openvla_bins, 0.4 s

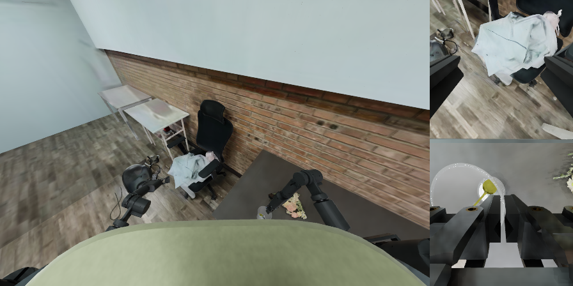R 333 414 735, -11 77 63, 90 -19 39, 4. L -384 256 884, 2 -2 100, 100 -3 -2, 78. Base. Camera 931, -2 -73 -69

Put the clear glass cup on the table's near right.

128 120 121 129 128 128 0 128 128 128 128 128 128 255 128 128 128
